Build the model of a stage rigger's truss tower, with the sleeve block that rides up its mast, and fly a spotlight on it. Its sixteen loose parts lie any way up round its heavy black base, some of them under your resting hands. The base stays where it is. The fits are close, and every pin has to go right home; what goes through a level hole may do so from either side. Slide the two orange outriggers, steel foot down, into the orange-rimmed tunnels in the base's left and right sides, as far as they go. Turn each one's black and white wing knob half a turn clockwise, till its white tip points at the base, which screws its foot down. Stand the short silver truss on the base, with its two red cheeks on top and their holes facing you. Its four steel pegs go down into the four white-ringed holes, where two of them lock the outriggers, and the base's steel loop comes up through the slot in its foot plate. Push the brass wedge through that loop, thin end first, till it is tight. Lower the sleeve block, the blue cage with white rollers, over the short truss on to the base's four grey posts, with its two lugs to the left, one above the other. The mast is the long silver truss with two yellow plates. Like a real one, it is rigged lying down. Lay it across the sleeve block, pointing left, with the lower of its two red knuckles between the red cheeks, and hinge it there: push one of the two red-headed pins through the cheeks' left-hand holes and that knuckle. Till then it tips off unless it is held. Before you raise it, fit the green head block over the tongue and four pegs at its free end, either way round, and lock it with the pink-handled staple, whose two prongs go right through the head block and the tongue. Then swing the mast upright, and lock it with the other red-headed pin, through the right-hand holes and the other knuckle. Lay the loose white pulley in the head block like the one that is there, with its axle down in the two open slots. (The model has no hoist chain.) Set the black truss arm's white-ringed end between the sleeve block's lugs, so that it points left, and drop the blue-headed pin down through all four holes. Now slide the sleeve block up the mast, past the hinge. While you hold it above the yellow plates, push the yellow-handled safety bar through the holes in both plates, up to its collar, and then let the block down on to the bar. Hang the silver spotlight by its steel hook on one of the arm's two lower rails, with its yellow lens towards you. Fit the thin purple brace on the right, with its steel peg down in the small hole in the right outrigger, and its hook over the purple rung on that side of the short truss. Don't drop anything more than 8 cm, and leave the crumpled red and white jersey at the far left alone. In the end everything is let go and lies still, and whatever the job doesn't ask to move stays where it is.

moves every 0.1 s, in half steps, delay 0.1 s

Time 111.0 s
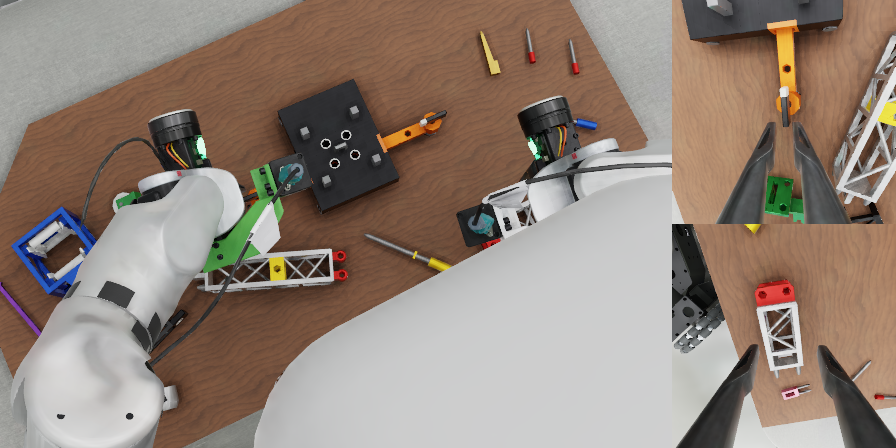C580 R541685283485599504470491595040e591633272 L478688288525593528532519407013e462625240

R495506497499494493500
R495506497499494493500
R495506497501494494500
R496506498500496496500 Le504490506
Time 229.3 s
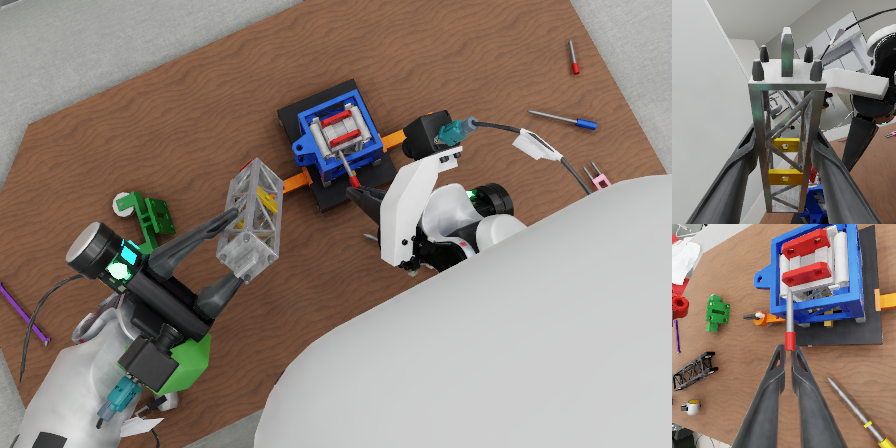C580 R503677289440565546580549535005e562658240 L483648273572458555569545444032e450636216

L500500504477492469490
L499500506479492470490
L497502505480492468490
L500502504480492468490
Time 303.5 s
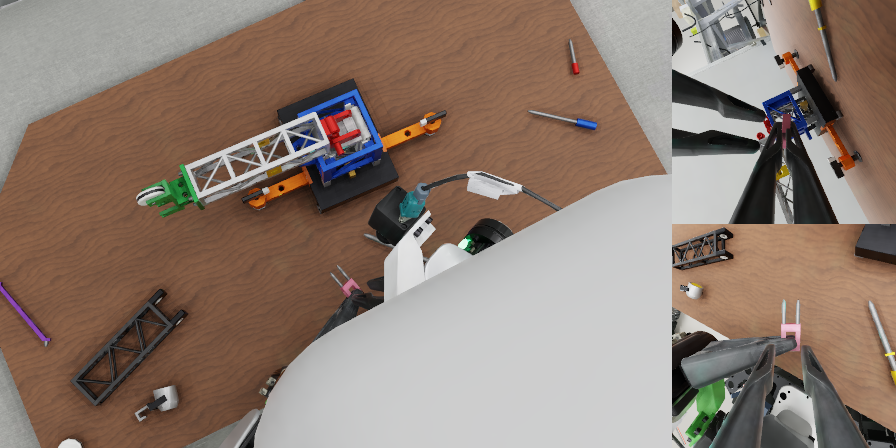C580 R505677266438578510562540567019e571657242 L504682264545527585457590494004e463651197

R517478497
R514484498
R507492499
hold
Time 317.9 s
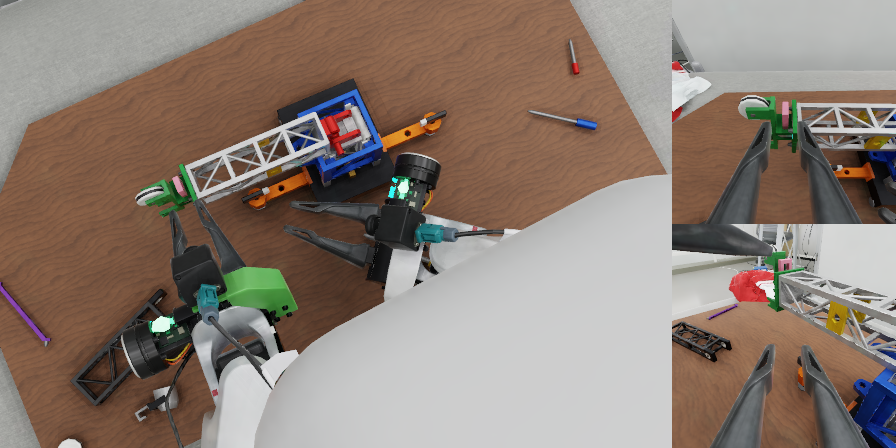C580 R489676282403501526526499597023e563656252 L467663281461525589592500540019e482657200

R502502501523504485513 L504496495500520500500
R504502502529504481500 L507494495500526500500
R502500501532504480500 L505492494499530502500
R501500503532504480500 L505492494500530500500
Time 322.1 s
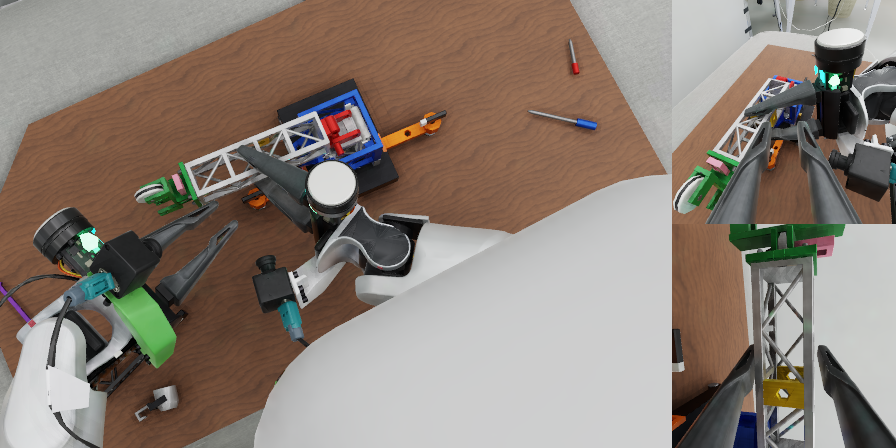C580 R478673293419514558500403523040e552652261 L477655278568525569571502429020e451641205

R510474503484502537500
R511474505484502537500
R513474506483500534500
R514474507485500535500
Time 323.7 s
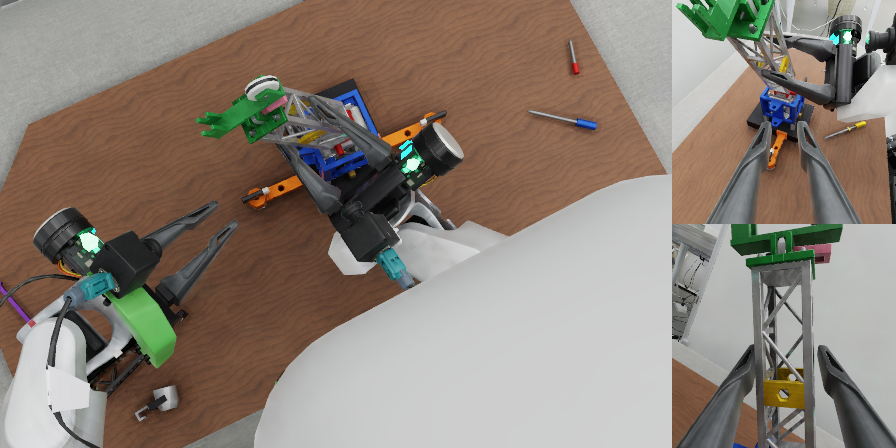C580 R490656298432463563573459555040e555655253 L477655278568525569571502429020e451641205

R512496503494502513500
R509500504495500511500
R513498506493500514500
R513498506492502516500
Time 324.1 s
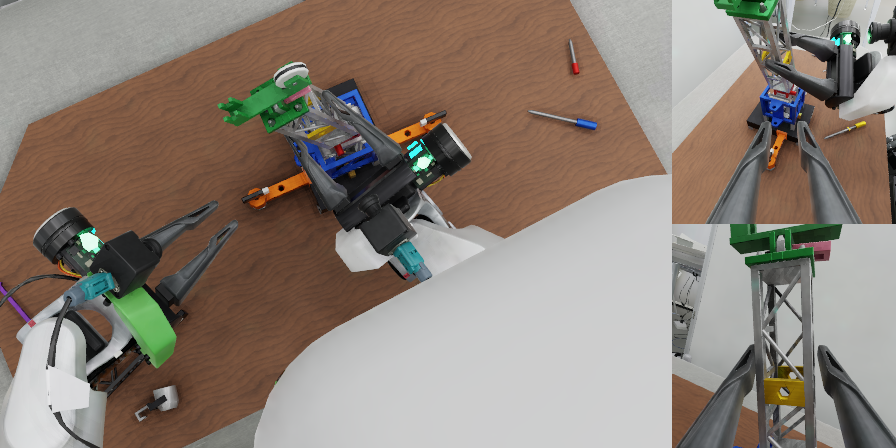C580 R493656299436459565577470556040e555656252 L477655278568525569571502429020e451641205

R512498503495500515500
R510500503495500511500
R509500504495500511500
R510500503495500511500
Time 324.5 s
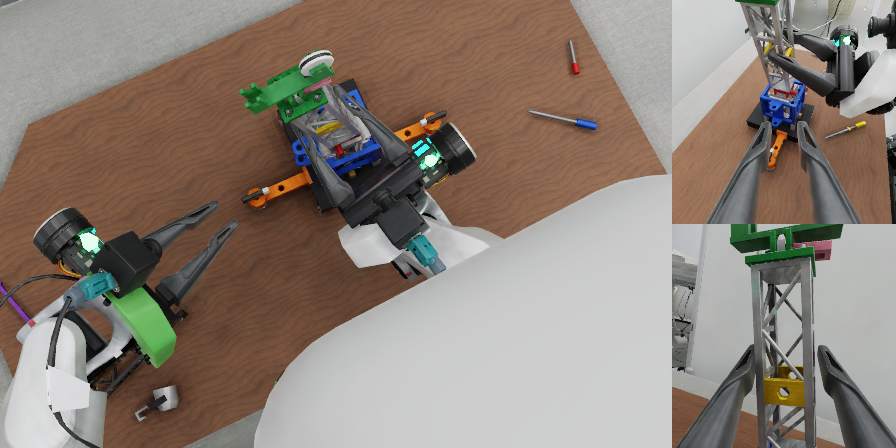C580 R495655300441456567579481558040e554656251 L477655278568525569571502429020e451641205

R509500504496502509500
R510500503496502509500
R507500504496500509500e505498509
R507500504497500510500e505498512
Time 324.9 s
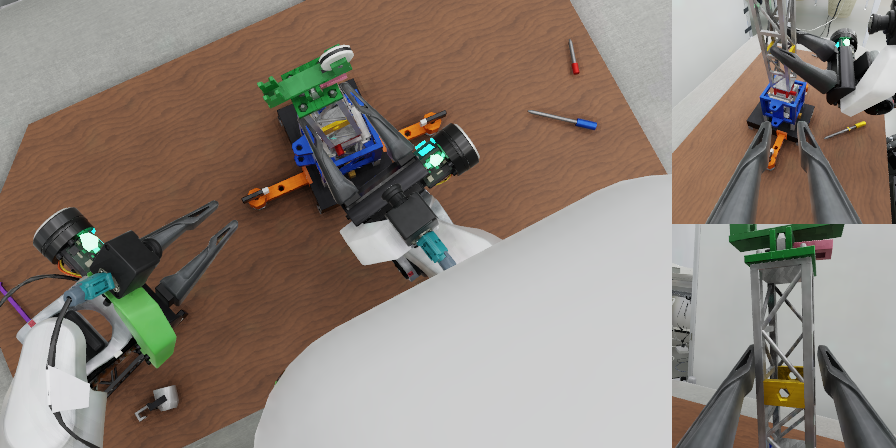C580 R497655301444454569581488558040e554656251 L477655278568525569571502429020e451641205

R507498504499500506500
R507500504497500505500
R508502502496500507500
R506502501
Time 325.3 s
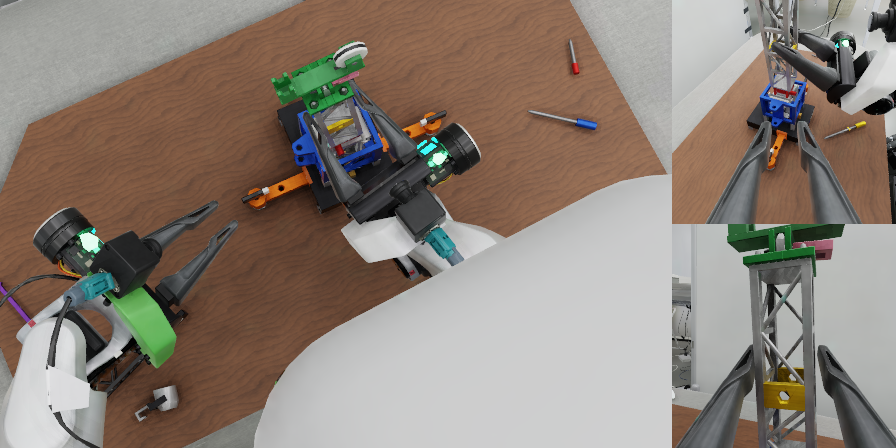C580 R498655301446452570581494558040e555656252 L477655278568525569571502429020e451641205

R504502502497502505500
R505502503496502507500
R505500503496500507500
R505500503496500507500e506498510
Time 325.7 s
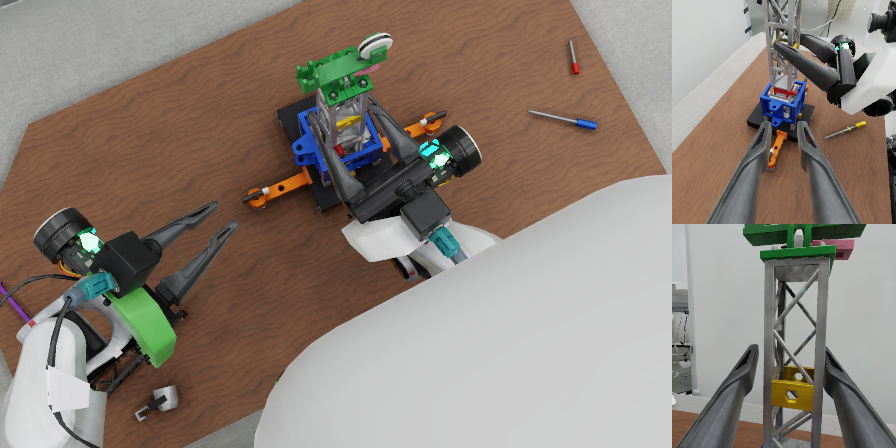C580 R499655302449451571582498558040e554656252 L477655278568525569571502429020e451641205

R508500502496500507500e506498510
R505500503
hold
hold
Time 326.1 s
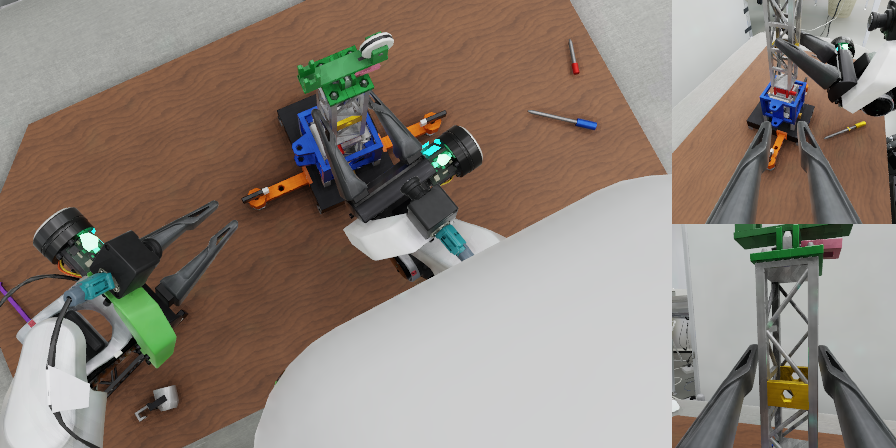C580 R499655302450451572581502558040e555656253 L477655278568525569571502429020e451641205

hold
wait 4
R504506491503500499500
R509512482503498495500
R513518478
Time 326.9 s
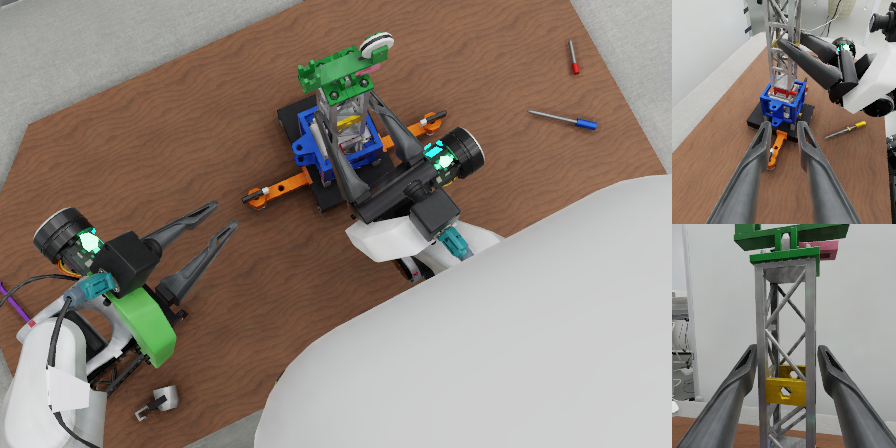C580 R500656301450450571581502558040e555656252 L477655278568525569571502429020e451641205

R515516478
R515516478
R512514479
R517516488495504497479
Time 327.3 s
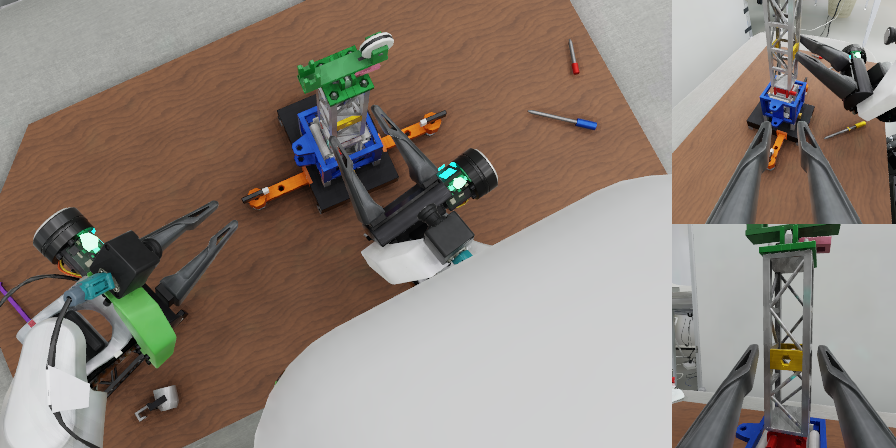C580 R503659297449451571581500559040e559657250 L477655278568525569571502429020e451641205

R522518495488506497479
R526520502485506495487
R526518502486506493500
R520514501489506495500
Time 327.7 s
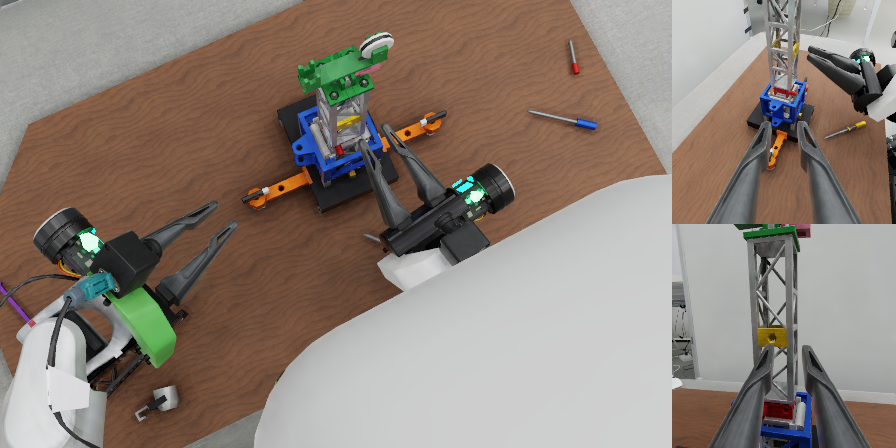C580 R508662296450458576583503556020e562657247 L477655278568525569571502429020e451641205

R520514501489506495500
R523516503489506495500
R527518504487506494500
R527518504487506496500
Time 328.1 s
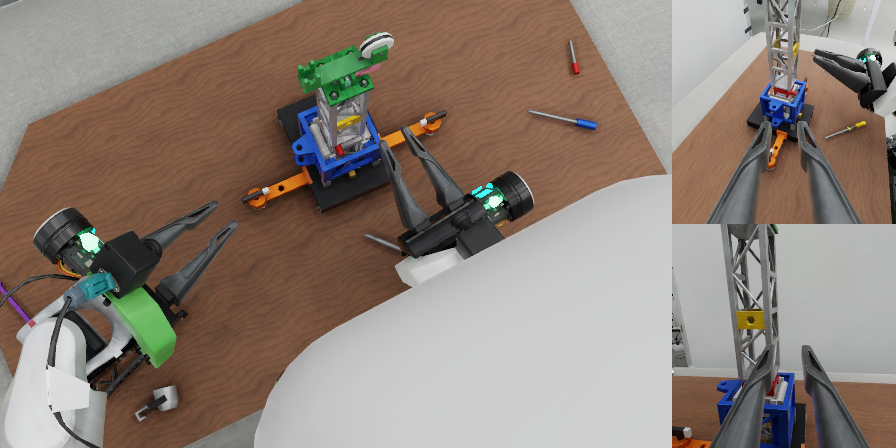C580 R512665297452466581585504552019e566658245 L477655278568525569571502429020e451641205

R527516504487506496500
R515510501491502496500
R514510503493502496500
R522514506491504496500
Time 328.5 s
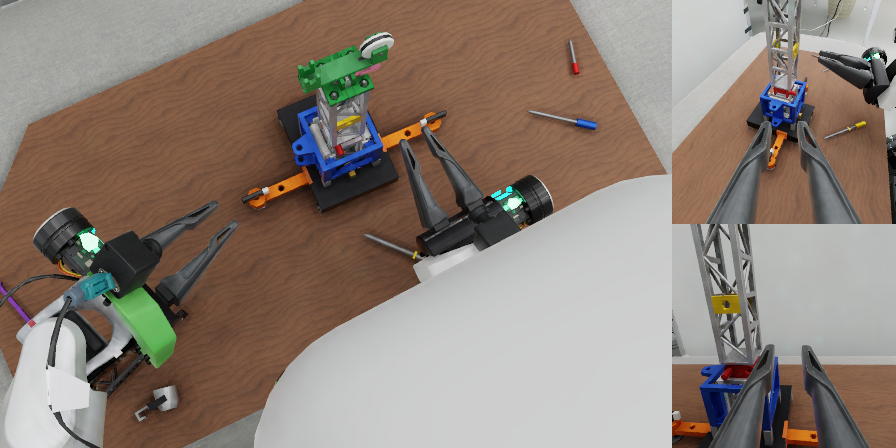C580 R516667298454473585587506549019e570657243 L477655278568525569571502429020e451641205

R526516506489506495500
R527516504487506494500e512500481
R526516506487506494500e510500480
R519514503490504497500
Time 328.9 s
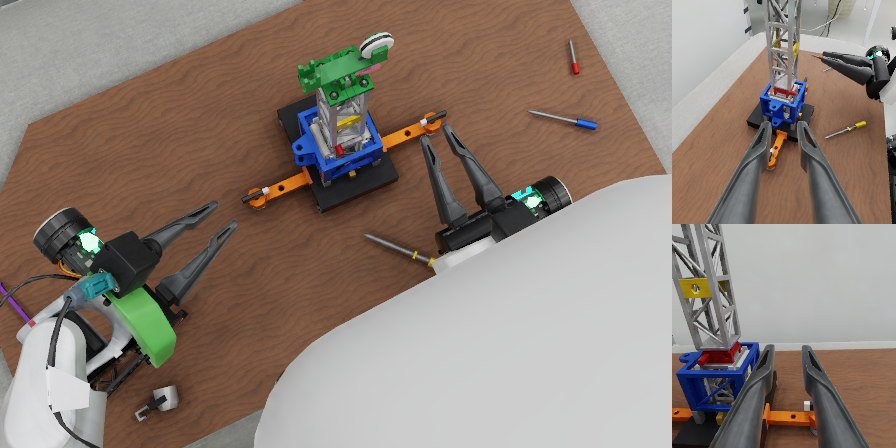C580 R521670299456482588589506546019e572657242 L477655278568525569571502429020e451641205

R519512503490504497500
R523514507489504495500
R527516509489506495500
R526516506489506495500
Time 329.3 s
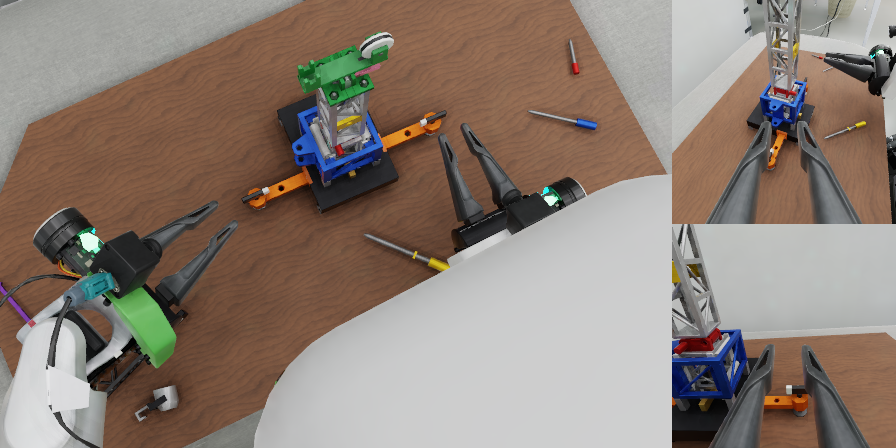C580 R526673300459489590590507542019e575657240 L477655278568525569571502429020e451641205

R526516506489504495500
R523514507489504495500
R522512506488504497500
R523514507488506497500
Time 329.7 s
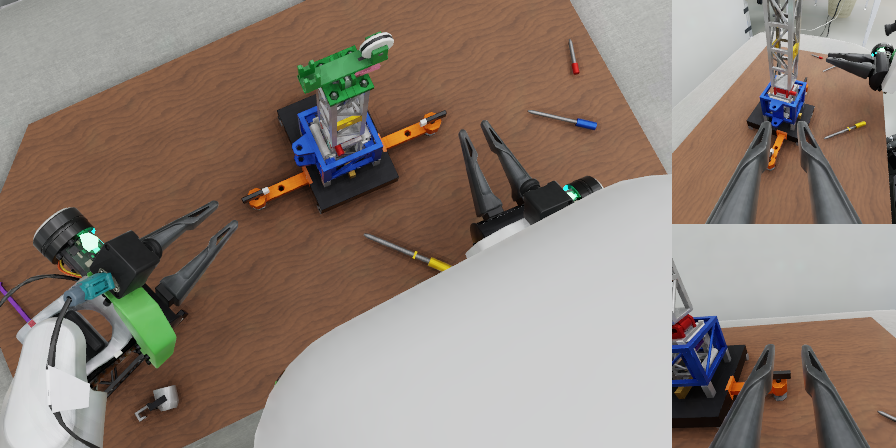C580 R531676302461497592592507539019e577656240 L477655278568525569571502429020e451641205

R527516509489506495500
R527514509489504495500
R525514508489504495500
R523514507491504496500e502500492
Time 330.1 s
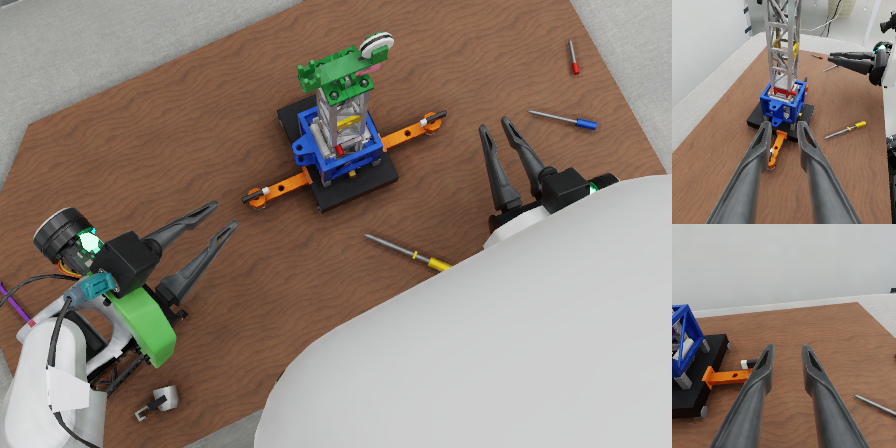C580 R536678304465506593593508535019e580655240 L477655278568525569571502429020e451641205

R522514509491504496500e502500492
R522516509488506497500
R524516510487506496500
R524516510487504494500
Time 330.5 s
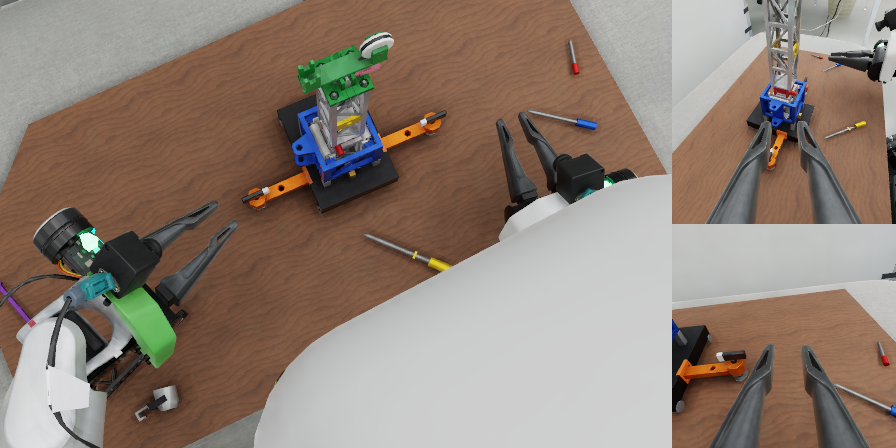C580 R540681306468513594595508531019e581655239 L477655278568525569571502429020e451641205

R524514510489504495500
R522514509491504496500
R522516509489504495500
R524516510488506497500
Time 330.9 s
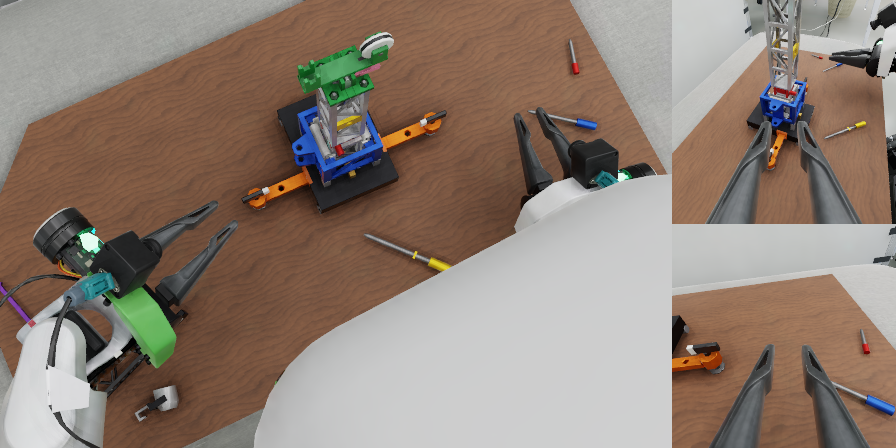C580 R545684308472522593596507528019e582654240 L477655278568525569571502429020e451641205

R523514511488506497500
R522516511489504495500
R523514511489504495500
R518512509491504496500
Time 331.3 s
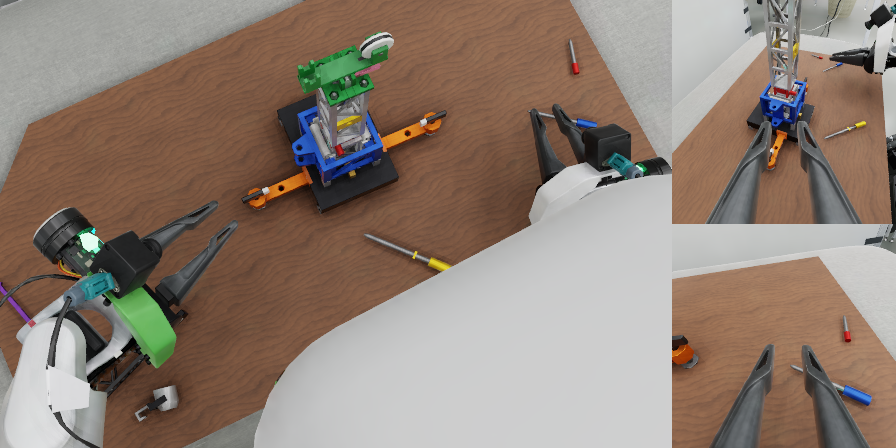C580 R550687311476530592597506523019e583654242 L477655278568525569571502429020e451641205

R517512511491504496500
R519514512488506497500
R519512512489504495500
R515512510491504496500
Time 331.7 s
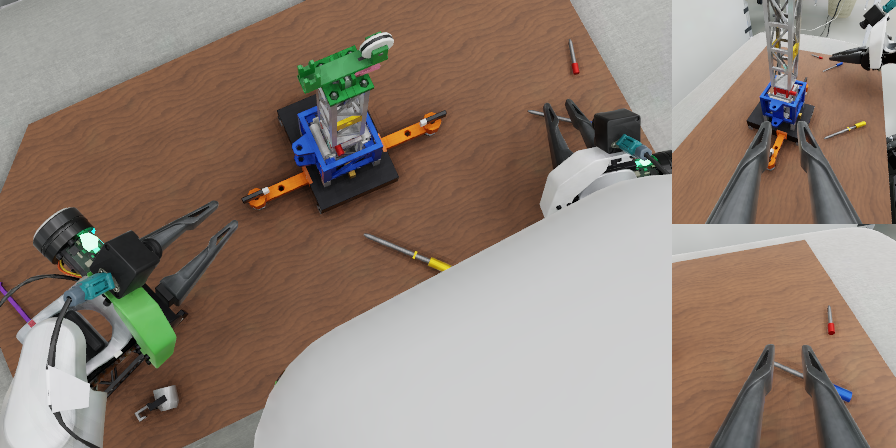C580 R554690313480537591598505520019e584653244 L477655278568525569571502429020e451641205

R515510510491504496500
R513508509493504496500
R513508509493504496500
R507506504
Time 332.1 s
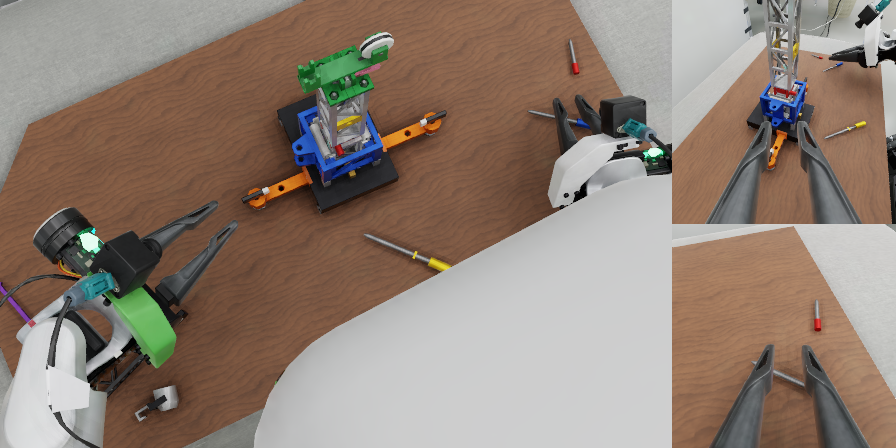C580 R556691315483543589598503517019e584653245 L477655278568525569571502429020e451641205

R506506505496502498500
R508508506495502497500
R508506506495502497500
R506506505495502497500
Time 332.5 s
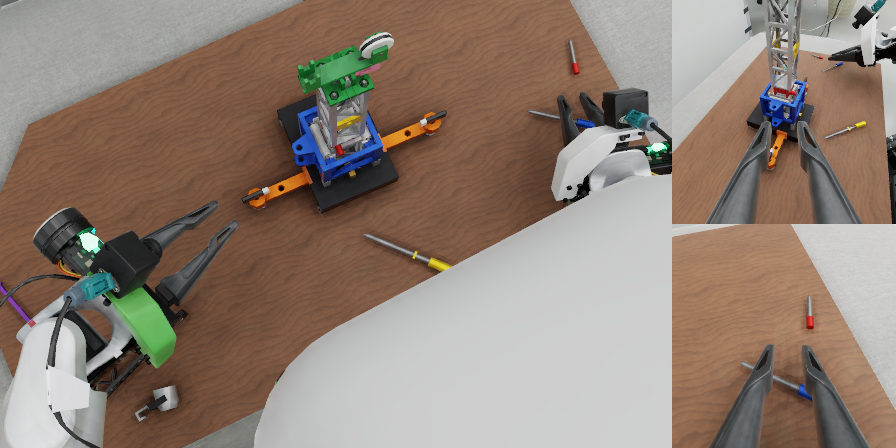C580 R558693316485546587599502516019e584653247 L477655278568525569571502429020e451641205

R506506505494502499500
R507506504496502500500
R505504503496502498500
R505504503
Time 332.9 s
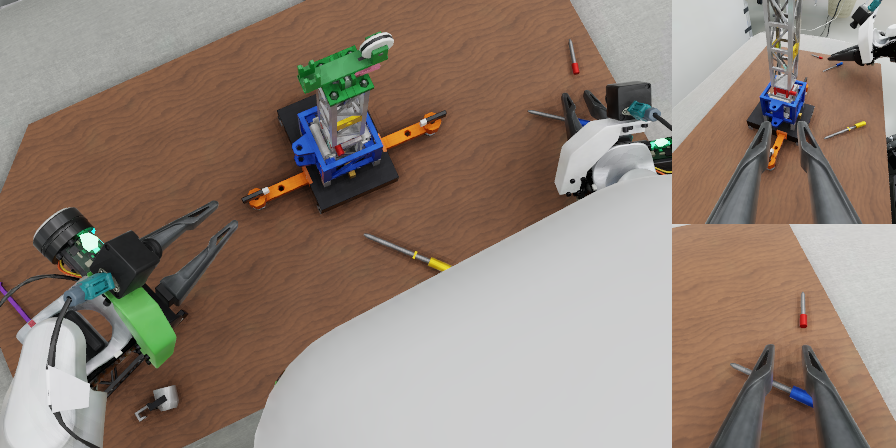C580 R559694317487549586599502514019e584652248 L477655278568525569571502429020e451641205

R505504504496502498500
R505504504
R505504503496502498500
R504504502
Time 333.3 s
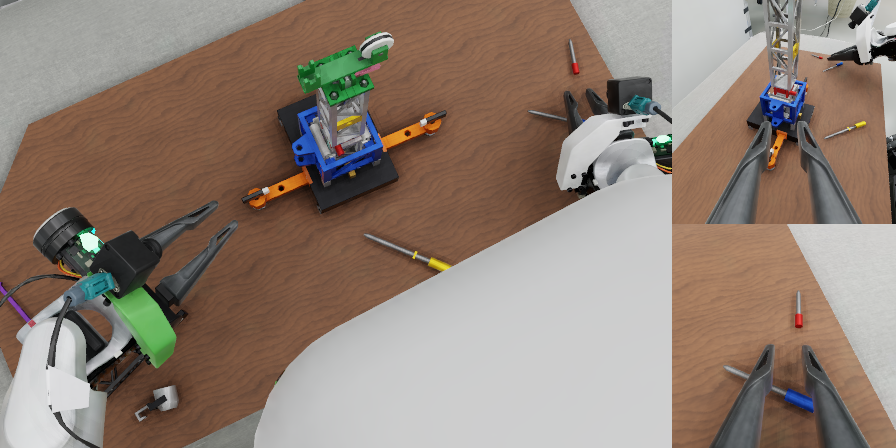C580 R560695318488551585599502513019e584652248 L477655278568525569571502429020e451641205

R505504504496502498500
R505504503
R505504503496502498500
R504504502
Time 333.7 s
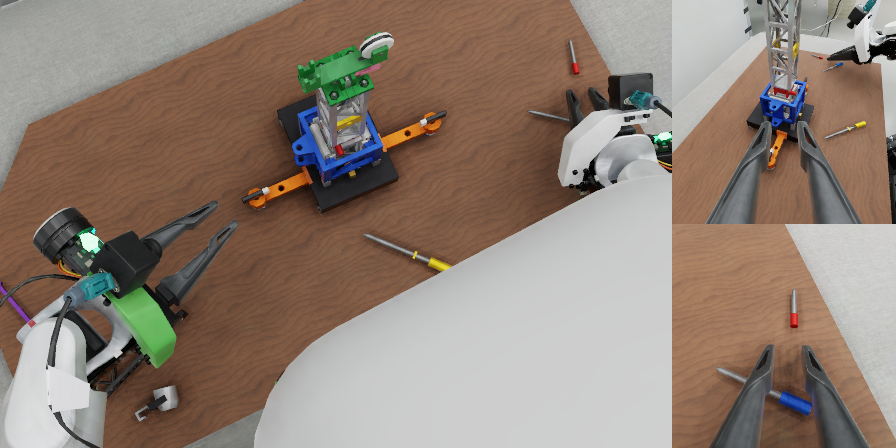C580 R561695318489553584599501512019e584652249 L477655278568525569571502429020e451641205

R503504504496502498500
R504504502
hold
hold
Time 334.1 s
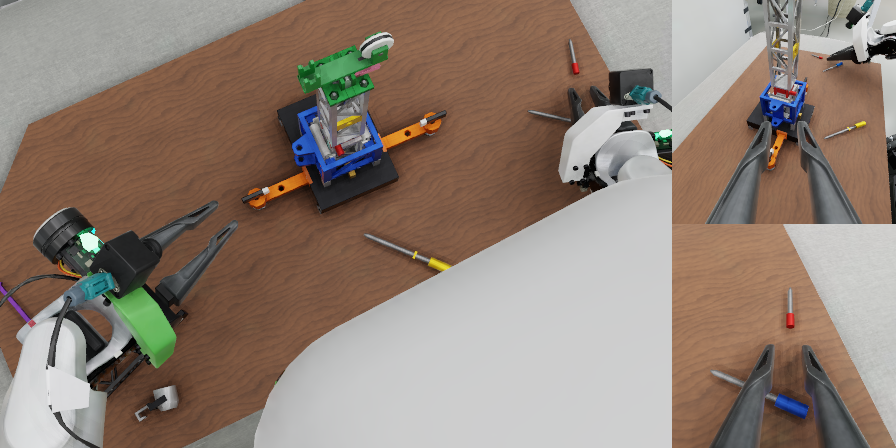C580 R561696319490554583599500511019e583652250 L477655278568525569571502429020e451641205

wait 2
R500508509
R499514520500498500500
R494510522
R495508520
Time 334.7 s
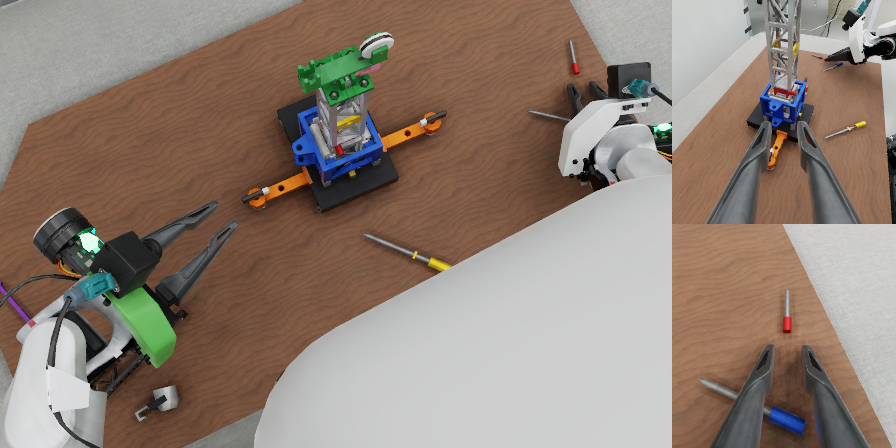C580 R562698321490555583599500512019e582652252 L477655278568525569571502429020e451641205

R495510520
R495508515
R495506511
R496504507
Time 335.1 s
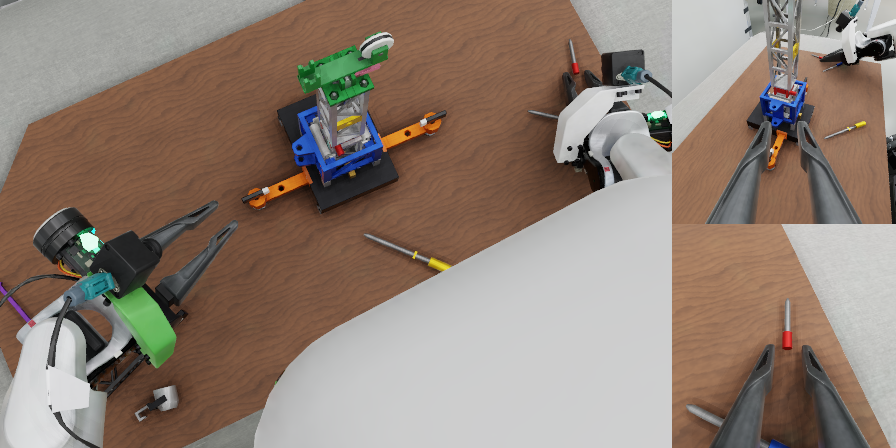C580 R561700325490555583599500512019e578653256 L477655278568525569571502429020e451641205

R496502505
hold
R497500501502498501480
R498500499500498500480
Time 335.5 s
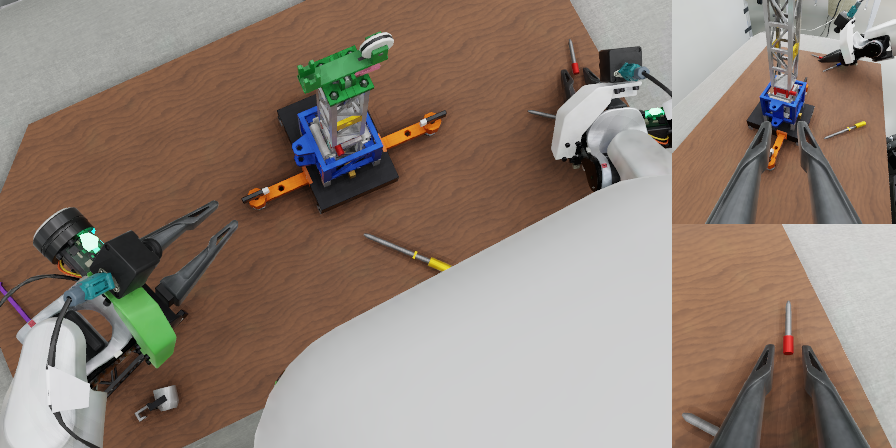C580 R561700325490554583599500512013e577653257 L477655278568525569571502429020e451641205

R498500499500500500492
R500500500501500498495
R500500500501500498495
R500500500500500500495
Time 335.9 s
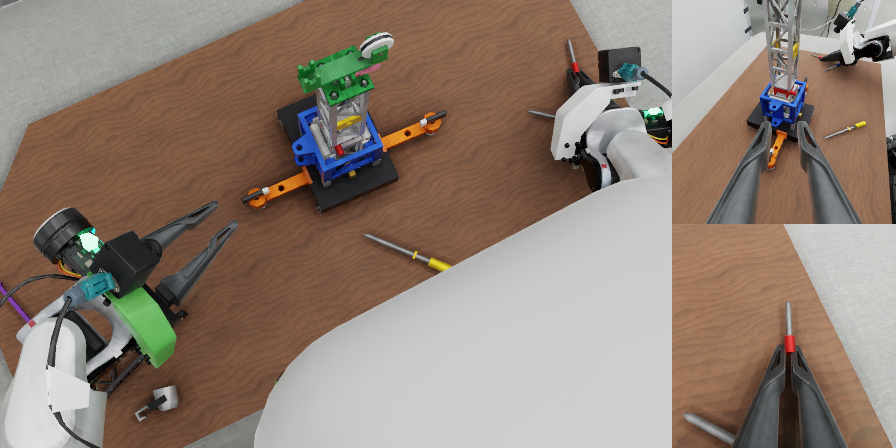C580 R561700325490554583599500512005e577653257 L477655278568525569571502429020e451641205

R500492500
R500484500
R503478499
R503474499
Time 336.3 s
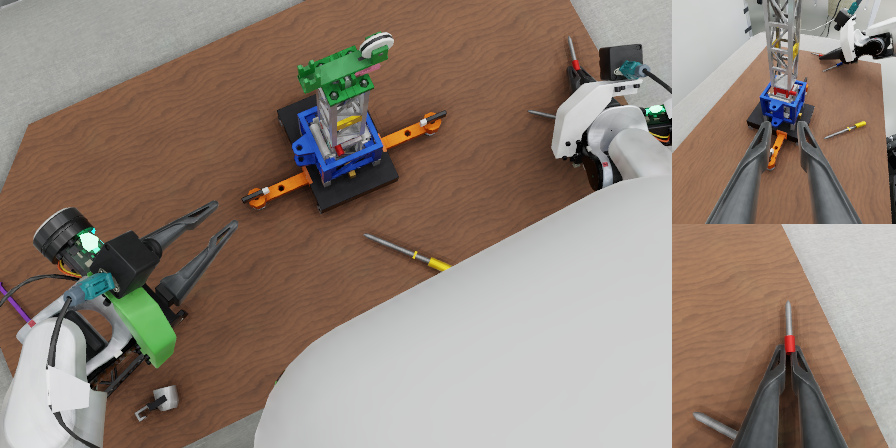C580 R560698325489554583599500513005e579652256 L477655278568525569571502429020e451641205

R503472499
R502472501
R502478501
R503490499
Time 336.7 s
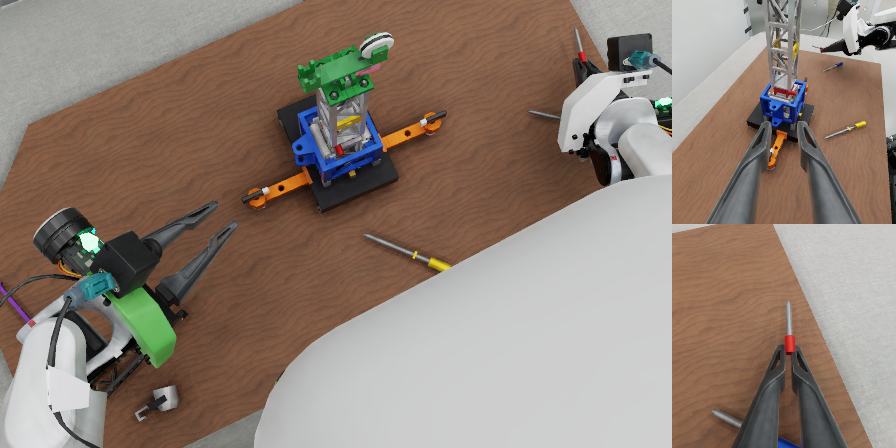C580 R560692325489554583599500513005e582651255 L477655278568525569571502429020e451641205

hold
hold
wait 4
R495490497 L501504498501498498500
R488482492 L500508496502496496500
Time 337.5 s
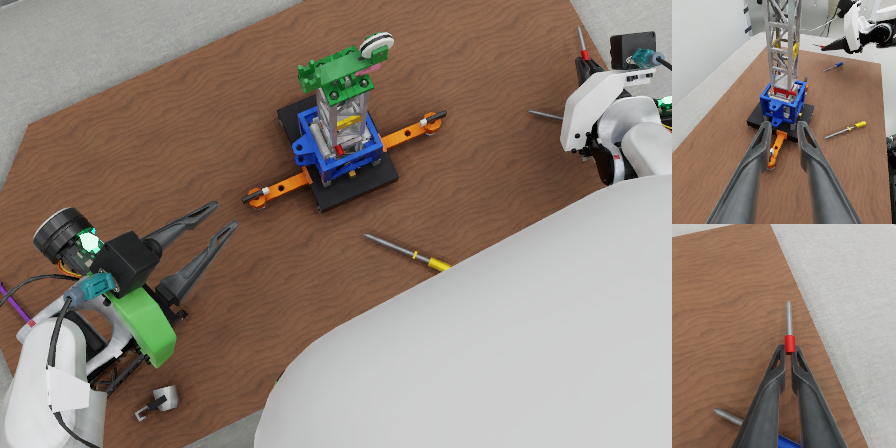C580 R560691325490554583599500512005e583651254 L477655278568525569571502430020e451640205

R485478490 L501510494502496496500
R487484491 L502506496503496499500e488488497
R486486488 L504506497e487484500
R482486487499498502495 L501506498503498499500
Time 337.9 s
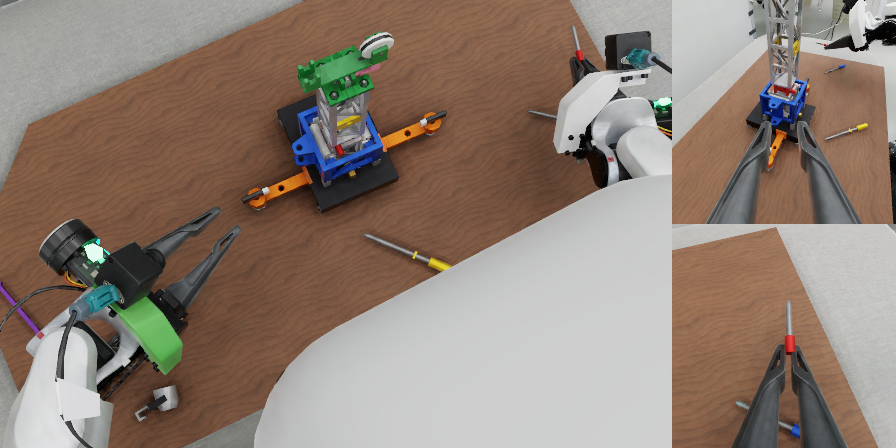C580 R558687323490554583599500512005e585651253 L477657277566523571573501432020e450640204

R480484486499496502495 L503506499
R481484484 L504508497501496498500
R481486484501496503495e494508481 L504508497
R480486486e490510479 L505506498501496498500e493490501
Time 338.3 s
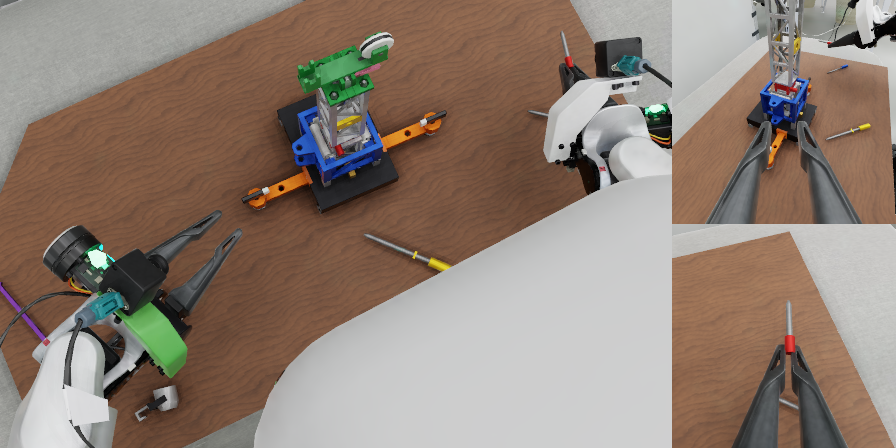C580 R554684320488554583599501514005e585651251 L477658277565522573574502433020e450640203

R480486486 L504506497504496497500e490488502
R488490492 L501504498
R486494488498496504495 L503508499
R481492484498496504495 L506512501503496499500
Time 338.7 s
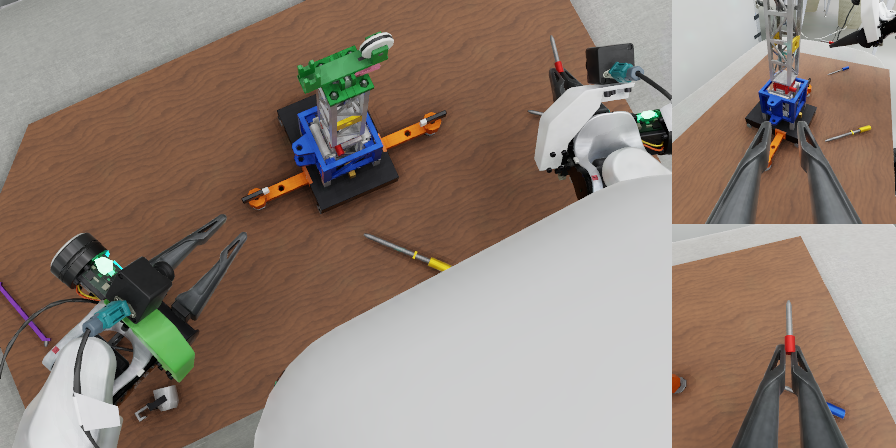C580 R551681318486554583599503515005e584652249 L478659276564520574575502434020e449639203

R478492482498496504495e484512479 L509516500504494497500
R478492482498496504495e478514476 L510516498502494496500
R478490482499496506495 L510516498
R477490484500496504495 L510516498501496498500
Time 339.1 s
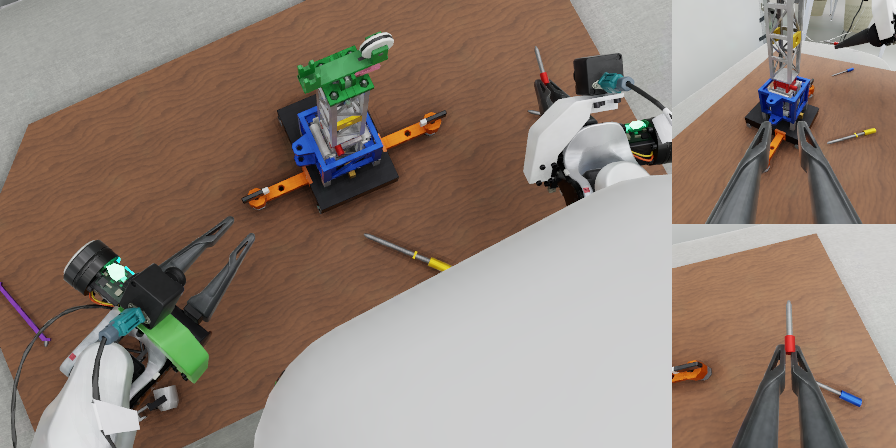C580 R547679315482555582598506518005e582654246 L480662276562517577578502437020e451641203

R478492482498496504495 L510514498504494497500
R486494488 L505510498
R486496488499496502495e480508481 L507510499e500500504
R478496485501496503495e476510477 L509512500501498498500e502502505
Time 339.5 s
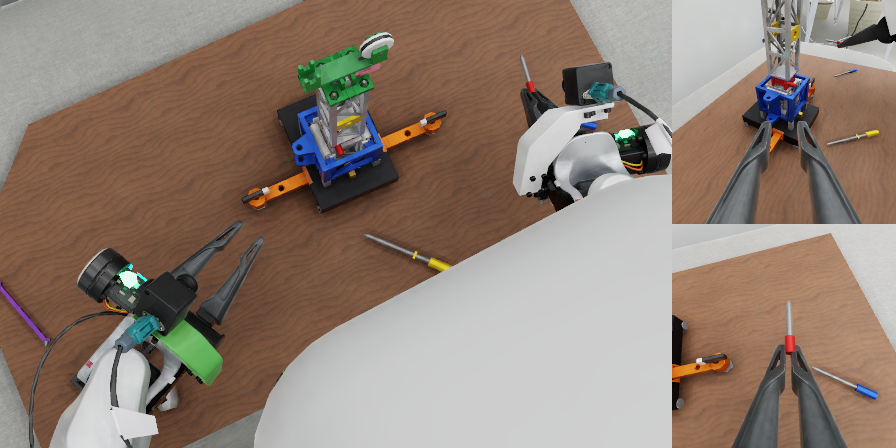C580 R543677312479555581598508520005e581654244 L481664276560515579579502439020e452642202

R478496482499498506495 L508514502504496497500
R478494482498496504495 L511516501504494497500
R476494481498496504495 L512516499
R475494483500496504495e478506480 L512514499501496498500
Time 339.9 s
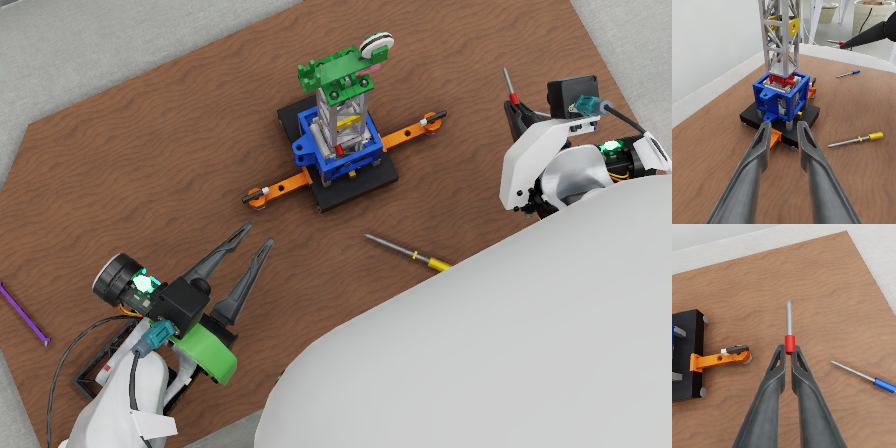C580 R538676308475554580597511523005e578656241 L483667276558513581581502442020e454644203

R475494483498496504495e477506480 L511514501504496497500
R486496488 L506510501
R486498488501496503495 L506510501501496498500
R478498485500496504495 L510512503
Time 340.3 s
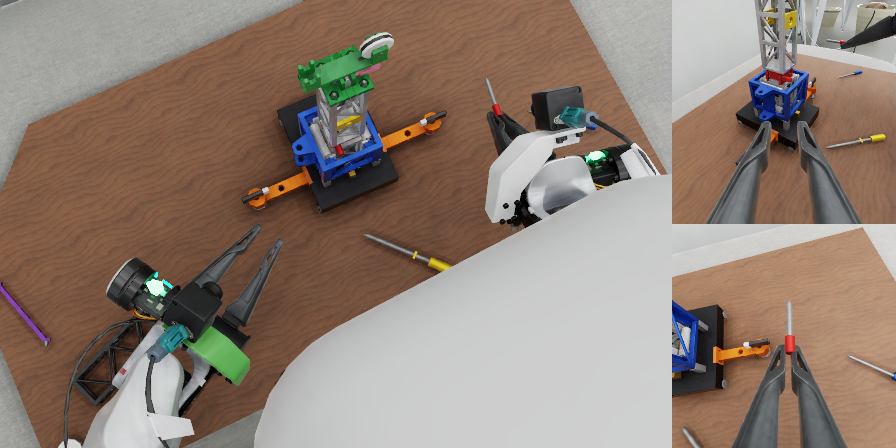C580 R534675306472554579596513525005e575657238 L484669276556511582583502444020e455645203

R475498483500496504495 L513516502501496498500
R475498483498496504495 L513514502504496497500
R475496483498496504495e480504486 L513516502
R475496483500496504495e481502484 L512516503501496498500
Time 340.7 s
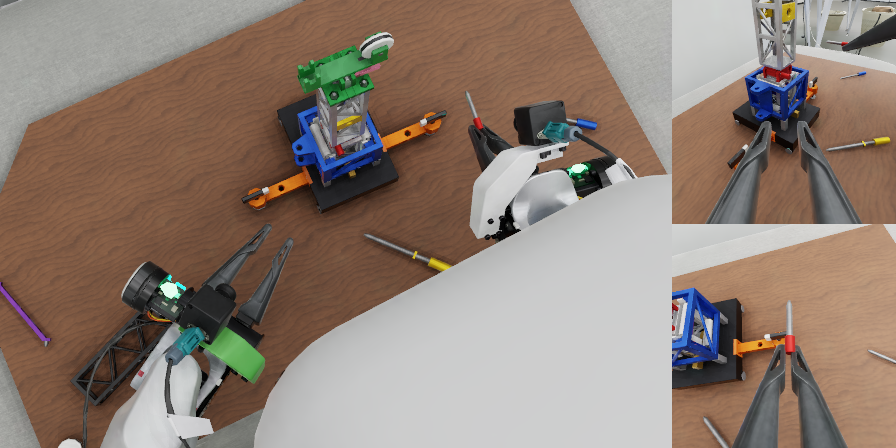C580 R530675302468554578595516527005e573657237 L487672277554509584584502446020e458647204

R475498483500496504495 L512514503503494499500
R485498490 L509508500
R484498492499498502495 L508508502501498498500
R478500487500496504495 L509510504502496496500
